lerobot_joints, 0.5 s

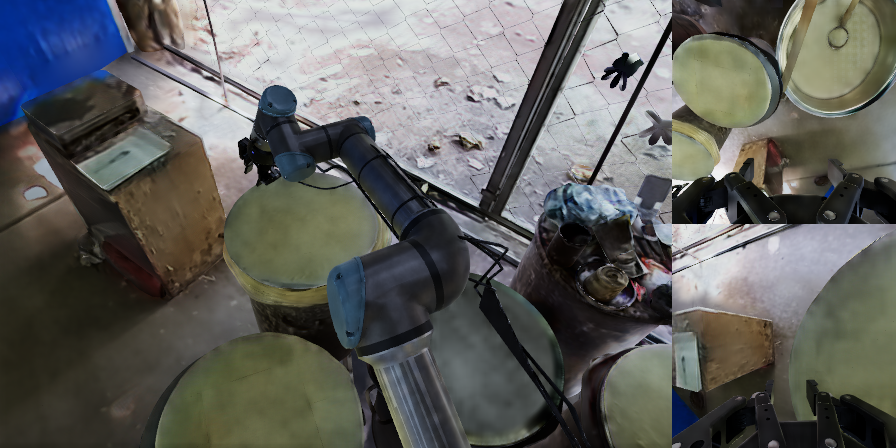R joints 79 -28 33 -117 -78 -113, 976 -250 126, 40 12 -91, -88 -22 -41, 42. L joints 71 -125 111 -104 -81 -16, 386 294 426, 49 0 -87, 1 100 1, 88. Camera 160 58 895, 54 -38 -75, -58 -82 0
{"right_j1.pos": 78.5, "right_j2.pos": -27.7, "right_j3.pos": 32.5, "right_j4.pos": -116.8, "right_j5.pos": -78.4, "right_j6.pos": -113.5, "right_grip.pos": 49, "left_j1.pos": 71.4, "left_j2.pos": -125.2, "left_j3.pos": 110.8, "left_j4.pos": -103.7, "left_j5.pos": -80.7, "left_j6.pos": -15.9, "left_grip.pos": 100}

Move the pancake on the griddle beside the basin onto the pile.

{"right_j1.pos": 81.9, "right_j2.pos": -42.3, "right_j3.pos": 42.4, "right_j4.pos": -103.5, "right_j5.pos": -84.8, "right_j6.pos": -93.3, "right_grip.pos": 60, "left_j1.pos": 71.4, "left_j2.pos": -125.2, "left_j3.pos": 110.8, "left_j4.pos": -103.7, "left_j5.pos": -80.7, "left_j6.pos": -15.9, "left_grip.pos": 100}
